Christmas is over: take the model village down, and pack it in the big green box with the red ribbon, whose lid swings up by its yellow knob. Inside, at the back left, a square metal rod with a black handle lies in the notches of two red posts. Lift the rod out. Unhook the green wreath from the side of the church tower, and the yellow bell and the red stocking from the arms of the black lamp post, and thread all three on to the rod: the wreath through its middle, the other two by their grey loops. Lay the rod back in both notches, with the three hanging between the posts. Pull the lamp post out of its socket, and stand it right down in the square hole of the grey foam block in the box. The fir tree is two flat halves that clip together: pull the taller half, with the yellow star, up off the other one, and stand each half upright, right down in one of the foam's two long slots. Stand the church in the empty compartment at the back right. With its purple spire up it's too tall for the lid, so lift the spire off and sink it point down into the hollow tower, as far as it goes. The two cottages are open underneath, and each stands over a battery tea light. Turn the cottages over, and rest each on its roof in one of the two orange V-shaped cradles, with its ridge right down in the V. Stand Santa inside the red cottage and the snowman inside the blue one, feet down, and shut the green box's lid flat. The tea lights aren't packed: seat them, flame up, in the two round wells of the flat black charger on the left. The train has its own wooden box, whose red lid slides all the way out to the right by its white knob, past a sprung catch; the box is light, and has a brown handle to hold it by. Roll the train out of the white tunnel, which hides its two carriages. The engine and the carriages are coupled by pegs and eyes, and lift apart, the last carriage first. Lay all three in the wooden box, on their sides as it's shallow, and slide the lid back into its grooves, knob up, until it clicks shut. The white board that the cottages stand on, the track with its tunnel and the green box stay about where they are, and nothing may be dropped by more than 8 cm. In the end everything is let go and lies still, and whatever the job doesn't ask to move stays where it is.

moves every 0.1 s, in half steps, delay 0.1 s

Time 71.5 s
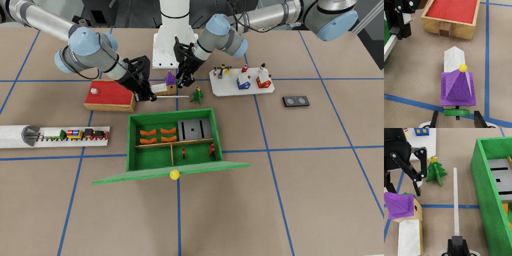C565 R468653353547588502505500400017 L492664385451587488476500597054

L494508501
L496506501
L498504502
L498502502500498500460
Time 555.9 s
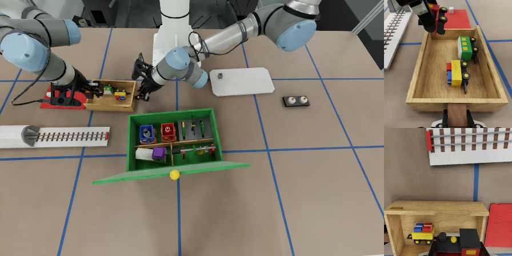C565 R405651358500594534400500500062 L444669368436576501502499600027

R501504514514500501490
R502504513514500501490
R502504513512500500490
R500502510510500500490
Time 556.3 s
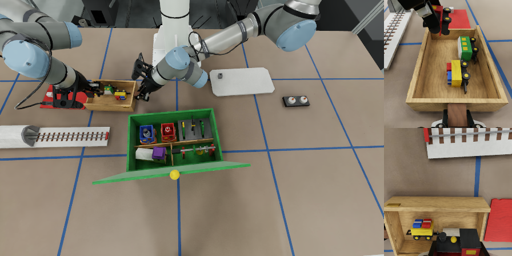C565 R405651359500592539400500500062 L444669368436576501502499600027

R501502506508500499490
R501502506508500499490
R501502506506500499490
R501502506508502499490
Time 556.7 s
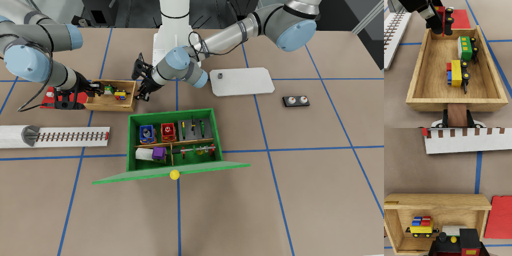C565 R405652360500590543400500500062 L444669368436576501502499600027

R501502506508502499490
R501502506508502499490
R503500507508500499490
R503500507508500499490
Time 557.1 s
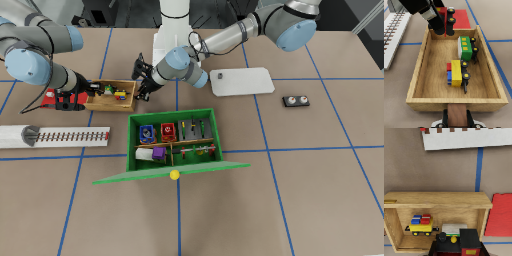C565 R405652361500589546400500501062 L444669368436576501502499600027

R503500507508500499490
R501502506508500499490
R501502506508500499490
R501502504
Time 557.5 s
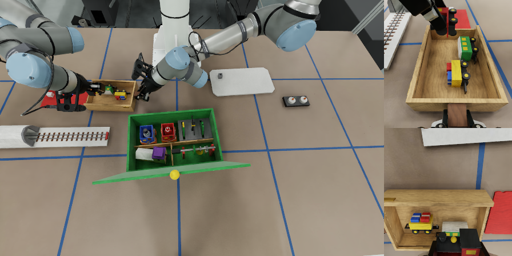C565 R405652362500587549400500501062 L444669368436576501502499600027

hold
hold
hold
hold
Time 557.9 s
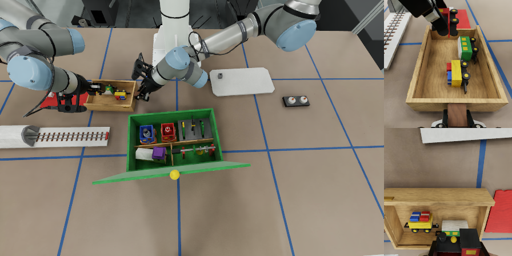C565 R405653363500586550400500501062 L444669368436576501502499600027

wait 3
R500512502
R500524502
R499534504
R499542506
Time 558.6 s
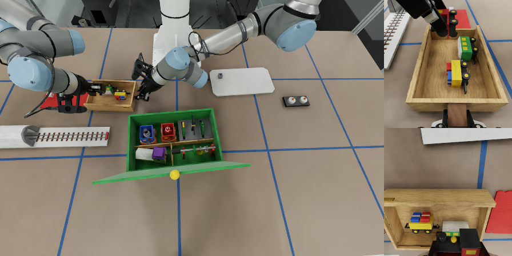C565 R405654362501586550400500501062 L444669368436576501502499600027

R499534506
R499534506
R499532504
R499534504
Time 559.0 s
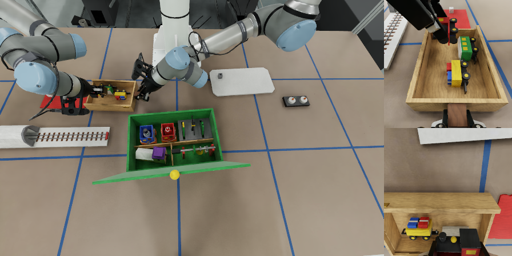C565 R405658363501586550400500501062 L444669368436576501502499600027

R499532504
R499532504
R499528504
R499526504
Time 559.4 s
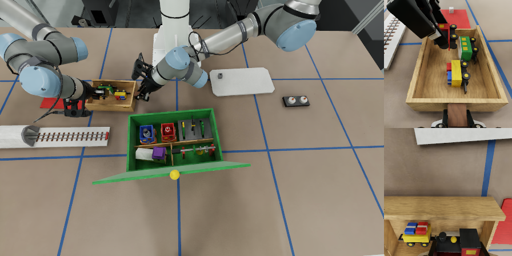C565 R405662363501586550400500501062 L444669368436576501502499600027

R499524504
R500522502
R498520502
R500518502
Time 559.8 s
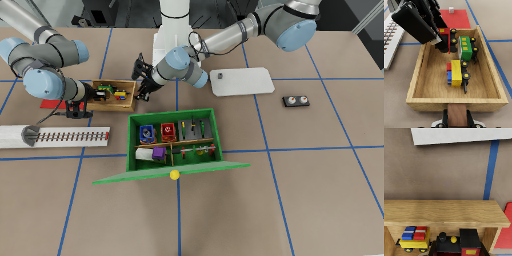C565 R405664363501586550400500501062 L444669368436576501502499600027

R500516502
R500514502
R500514502
R502512502
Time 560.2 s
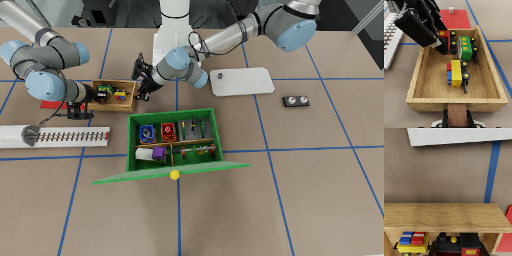C565 R405666363501586550400500501062 L444669368436576501502499600027

R501512504
R501512504
R501510504
R500510502
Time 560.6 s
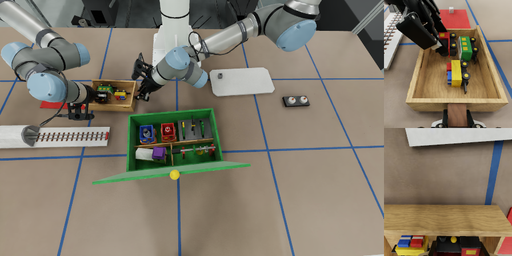C565 R405667363501586550400500501062 L444669368436576501502499600027

R500510502
R500510502
R500510502
R502510502
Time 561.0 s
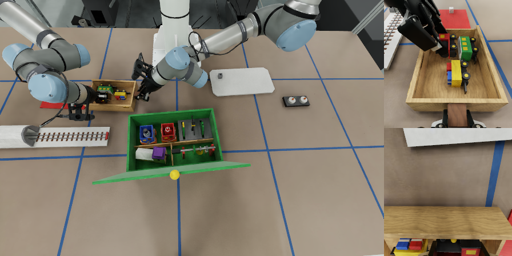C565 R405668363501586550400500501062 L444669368436576501502499600027

R502510502
R502510502
R502508502
R502506502
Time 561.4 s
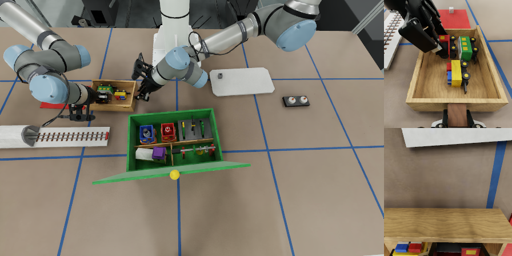C565 R405669363501586550400500501062 L444669368436576501502499600027

R502504502
hold
hold
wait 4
R498498500498500500514
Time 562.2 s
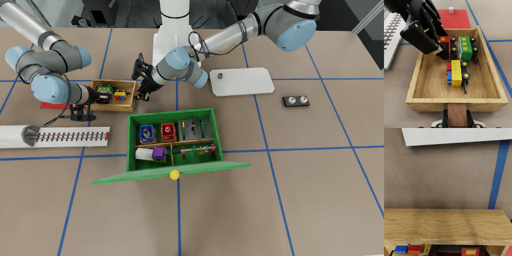C565 R405670363500586550400500501062 L444669368436576501502499600027

R498498500498500500510
R498498500498500500510
R500498502500500500510
R500498502500500500508
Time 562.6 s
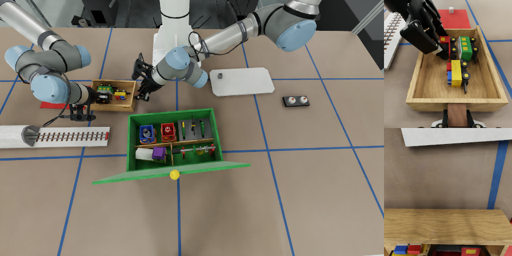C565 R405669363500587550400500501073 L444669368436576501502499600027

R500500500
hold
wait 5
R501474486
R499448471
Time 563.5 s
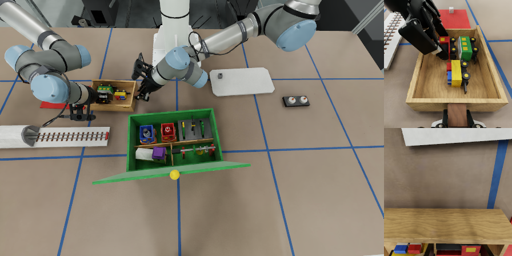C565 R405669363500587550400500501072 L444669368436576501502499600027

R482420464495490495466
R467398459490480490466
R456412472486474487466
R450432483484470487490
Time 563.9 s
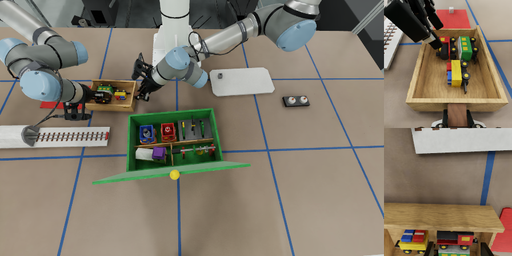C565 R403660359500588548400502496058 L444669368436576501502499600027

R450452495484470487480
R451466499486470487494
R453478503486470487500
R453486503486470487500
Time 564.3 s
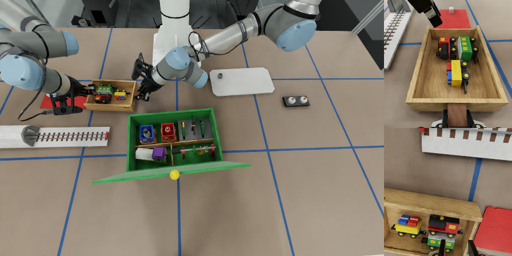C565 R397655359499590543402507483038 L444669368436576501502499600027

R450492505486470487500
R454494506486472487500
R454496506486472487500
R454496506486472485500
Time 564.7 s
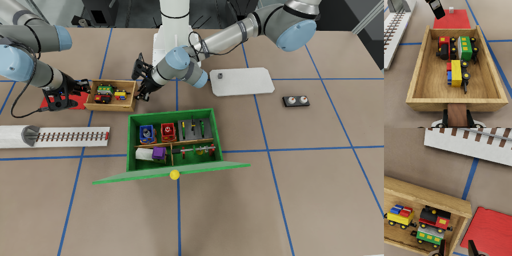C565 R391654359499593538405511471038 L444669368436576501502499600027

R452496505484472485500
R455498504486474487500
R455498504486472487500
R454498506486472487500
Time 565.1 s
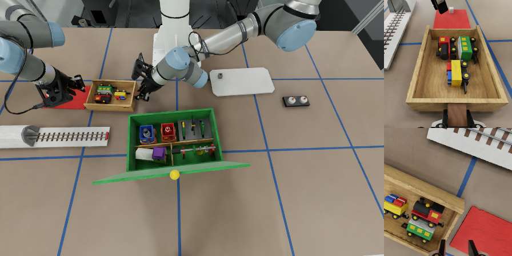C565 R386654360500595533410514459038 L444669368436576501502499600027

R452496505486472487500
R454496506486472487500
R454496506486472487500
R454496506486472485500
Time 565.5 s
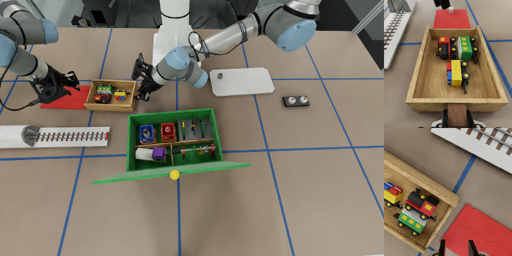C565 R380654361502596528416516448038 L444669368436576501502499600027

R454496506484472485500
R456496506486472485500
R456496506486472487500
R454496506486472487500
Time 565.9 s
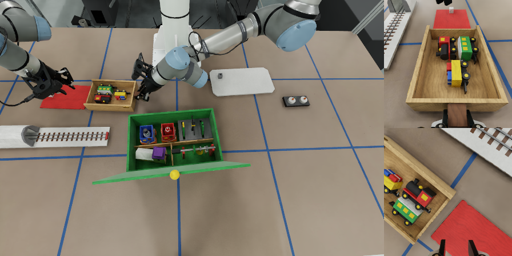C565 R375654362504597523424518438038 L444669368436576501502499600027

R454496506484472487500
R456496506486472487500
R454496506486472487500
R454496506486472487500
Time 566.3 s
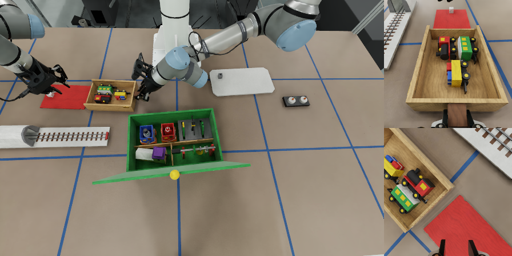C565 R370654363507598518433518428038 L444669368436576501502499600027

R452498505486472487500
R454500506486474487500
R454500506486472487500
R452498505486472487500
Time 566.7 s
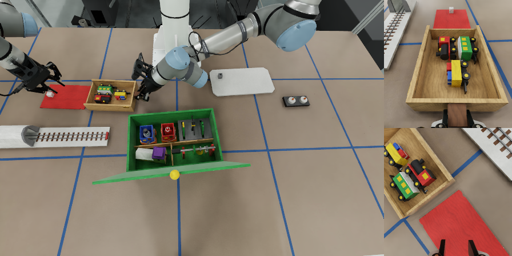C565 R364654363511598513442517420038 L444669368436576501502499600027

R452498507486472487500
R454498506486474487500
R452498507486472487500
R452498507486472487500
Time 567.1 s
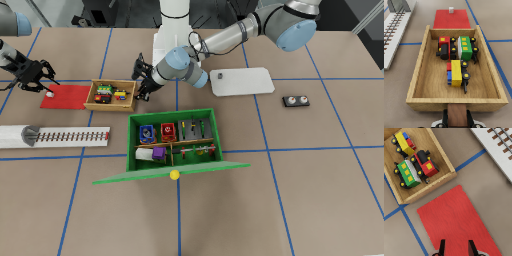C565 R359654364515598510453515413038 L444669368436576501502499600027

R452498507486472485500
R454498508486472487500
R454500508486472487500
R454500508486472487500
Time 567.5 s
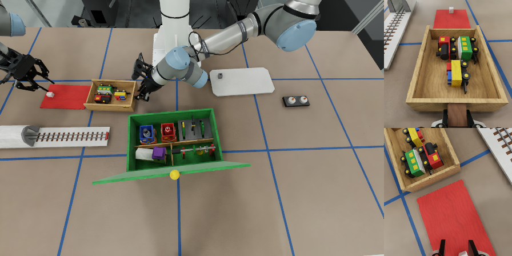C565 R353654365519598506465513407038 L444669368436576501502499600027

R454502508486472487500
R454502508486474487500
R458506507488476488500
R460510507490478488500
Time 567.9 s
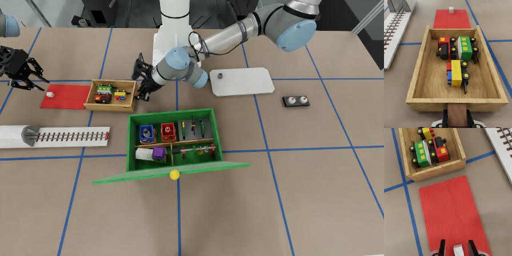C565 R348655366524597503476509403038 L444669368436576501502499600027

R464512506490480490500
R468514506492482490500
R473512505491484492500
R475512505493486493500
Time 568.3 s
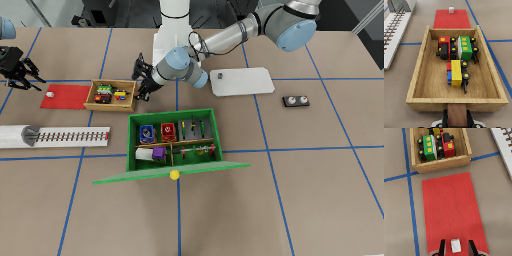C565 R344656367528596502485506401038 L444669368436576501502499600027

R477510504493486495500
R481508503495488495500
R483508503495490495500
R486508501494492497500
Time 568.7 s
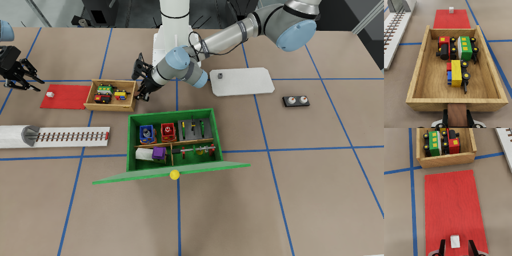C565 R342658367530595501490504401038 L444669368436576501502499600027

R487508502496494497500
R487508502496494497500
R489508502496494497500
R492508501496494497500
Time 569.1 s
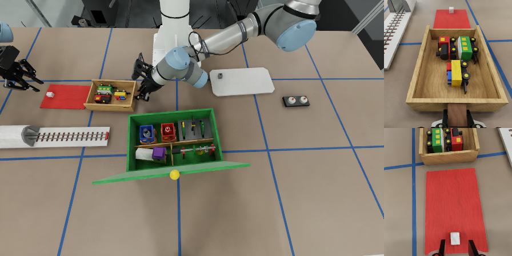C565 R340659367531595500493503400038 L444669368436576501502499600027

R494508501496494497500
R494506501496496497500
R494506501
R494506499498496498500
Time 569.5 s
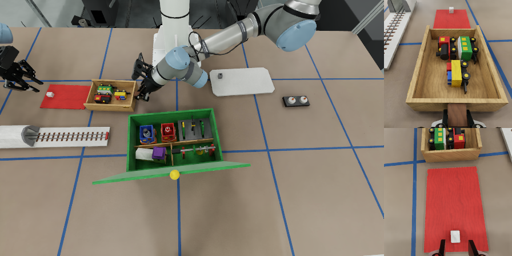C565 R339660368532595500495502400038 L444669368436576501502499600027

R496504499
R496504499498496498500
R496504499
R496504499496496497500
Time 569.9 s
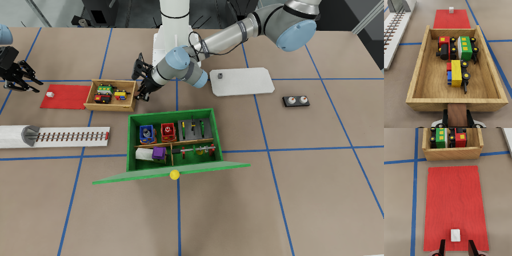C565 R338661368533595500497501400038 L444669368436576501502499600027

R496504499
R496504501
R496504501498496498500
R496504501
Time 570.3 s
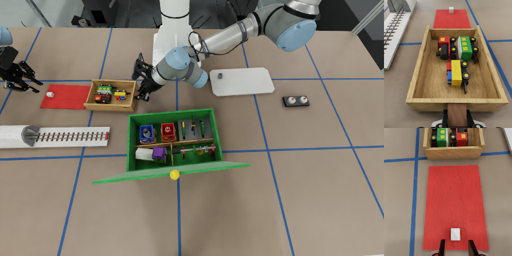C565 R338661368533594500498500400038 L444669368436576501502499600027

hold
hold
hold
hold
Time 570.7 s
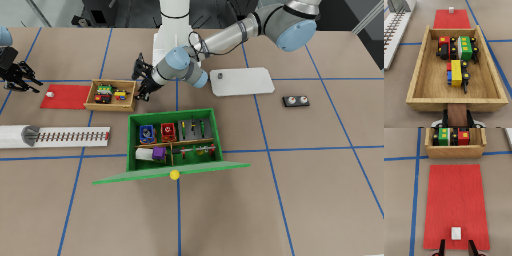C565 R337662368534594500499500400038 L444669368436576501502499600027

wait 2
R504508499
R506518499
R508524499
R510530500
R508526499
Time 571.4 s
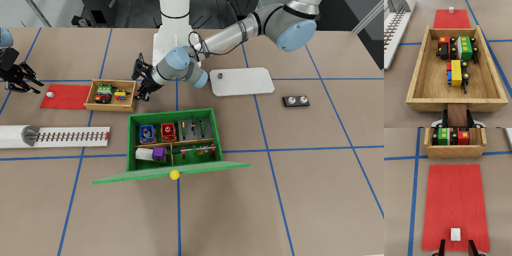C565 R338664368534594500499500400038 L444669368436576501502499600027

R508524501
R508524501
R508522501
R508522501
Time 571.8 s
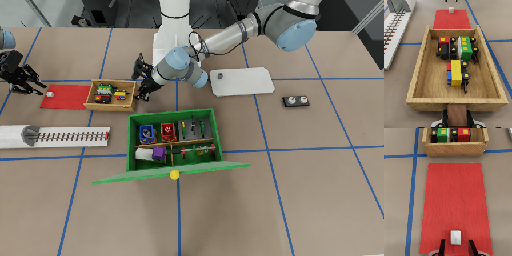C565 R339666368534594500499500400038 L444669368436576501502499600027

R508520501
R508520501
R506518501
R506516501
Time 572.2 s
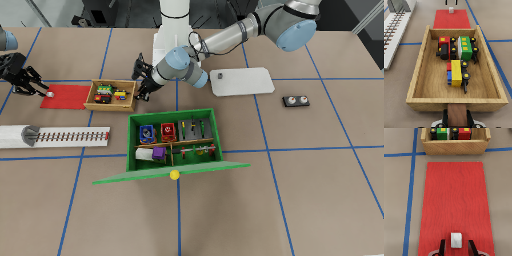C565 R340669368534594500499500400038 L444669368436576501502499600027

R504514501
R504514501
R504512501
R504512501
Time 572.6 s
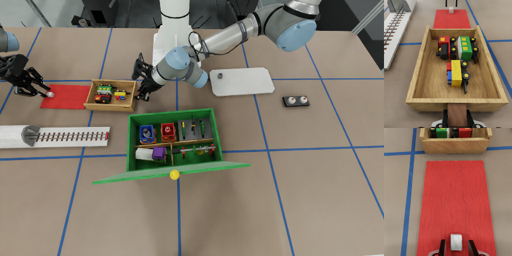C565 R340670368534594500499500400038 L444669368436576501502499600027

R504510501
R504510501
R504510501
R504510501
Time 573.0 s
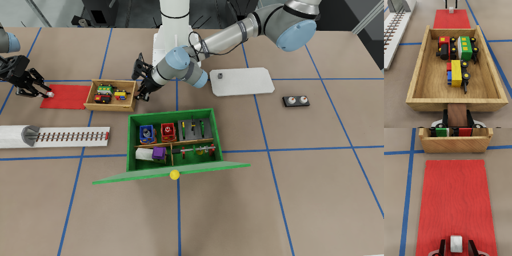C565 R341671367534594500499500400038 L444669368436576501502499600027

R504510501
R504510501
R504510501
R504508501
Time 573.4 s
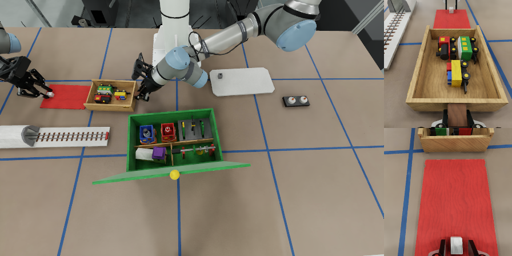C565 R341672367534594500499500400038 L444669368436576501502499600027

R504508503
R502508502
R502506502
R502504502
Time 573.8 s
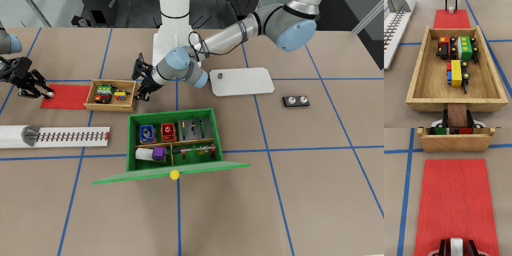C565 R341673368534594500499500400038 L444669368436576501502499600027

R502502500500500500462
R502502500500500500462
R500502500500500500462
hold
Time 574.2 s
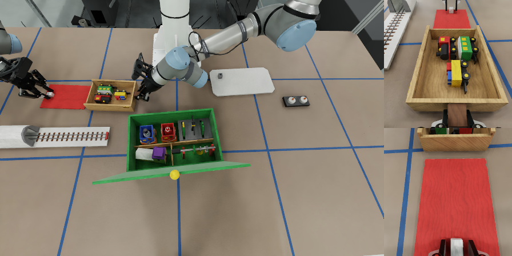C565 R342673367534594500499500400024 L444669368436576501502499600027

R500502502500500500476
R500502502500500500481
R500502502500500500481
R500500502500500500481
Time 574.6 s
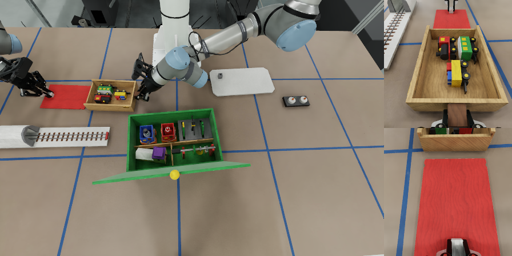C565 R342673367534594499499500400019 L444669368436576501502499600027

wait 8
R500480498500496502490
R503460496500492502490
R505436493500488502490
R506420489500484500490
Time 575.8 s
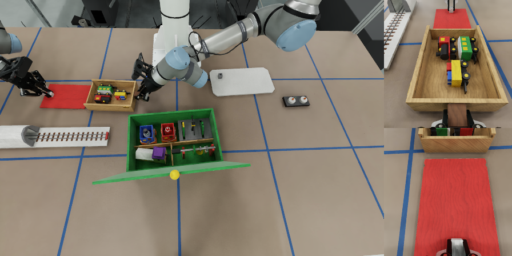C565 R342671367534594500501499400019 L444669368436576501502499600027

R510428492500486500490
R514440492500488500490
R513460496500492500490
R513476498
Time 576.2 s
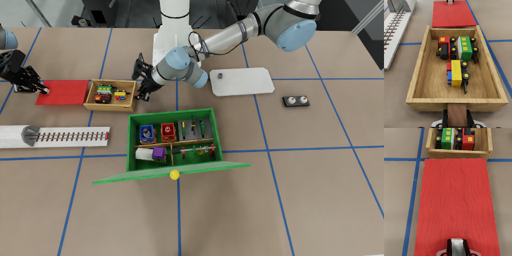C565 R344663366534594502507499400019 L444669368436576501502499600027

R510486500
R510492500
R508496499
R508496499
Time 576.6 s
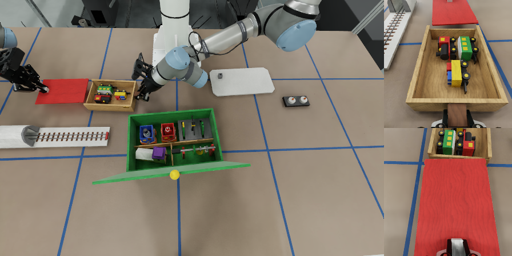C565 R345661366534594502508499400019 L444669368436576501502499600027

R506498501
R508498499
R508498499
R508498499
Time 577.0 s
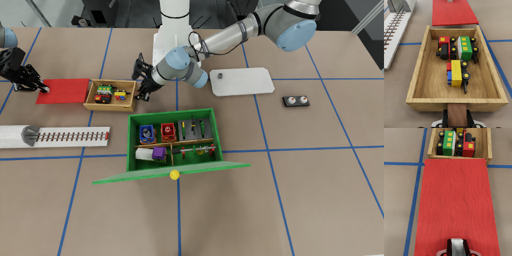C565 R345661366534594502508499400019 L444669368436576501502499600027

R508498499
R510498500
R510498500
R510498500
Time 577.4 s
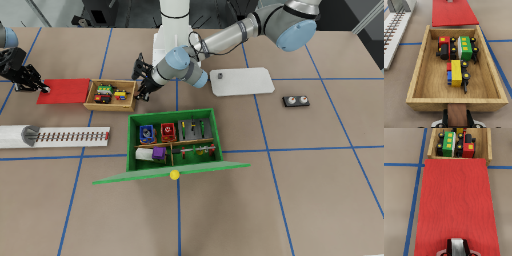C565 R346661366534594502508499400019 L444669368436576501502499600027

R508498499
R506498499
R504498501
R502498500
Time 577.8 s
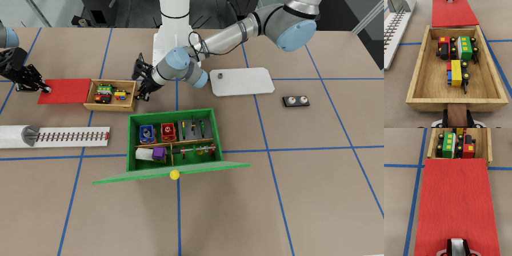C565 R347661366534594502508499400019 L444669368436576501502499600027

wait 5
R498504500
R498506500
R498506498
R498508498
R500508498
